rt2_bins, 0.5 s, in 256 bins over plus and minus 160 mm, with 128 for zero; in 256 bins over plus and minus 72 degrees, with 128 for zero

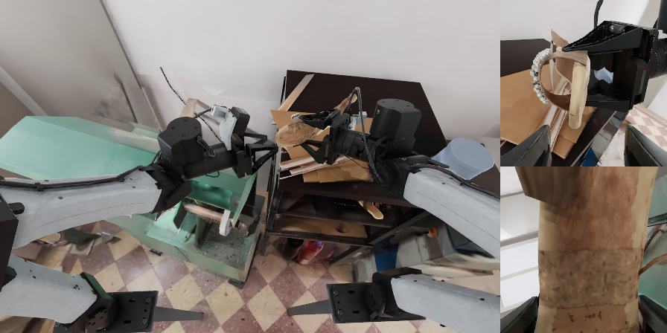R 349 -155 527, 62 73 -28, -31 -11 -94, 64. L 300 -58 538, 36 -93 -9, -87 -37 33, 50. Camera -22 -4 934, 55 -3 -83, -4 -100 2

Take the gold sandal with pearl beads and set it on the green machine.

0 128 128 128 128 128 129 195 144 94 121 129 126 127 164
